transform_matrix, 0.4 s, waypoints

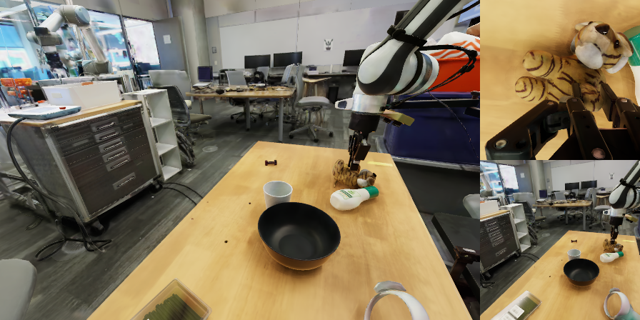R 419 -338 72, 4 13 -99, -19 97 12, 21. Camera 482 349 394, 40 -81 -43, -90 -42 -5
matrix: -0.981 -0.189 0.040 0.419 -0.182 0.974 0.133 -0.338 -0.064 0.124 -0.990 0.072; gripper: 0.021

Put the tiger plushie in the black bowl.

matrix: -0.981 -0.189 0.039 0.423 -0.182 0.974 0.133 -0.327 -0.063 0.123 -0.990 0.166; gripper: 0.000
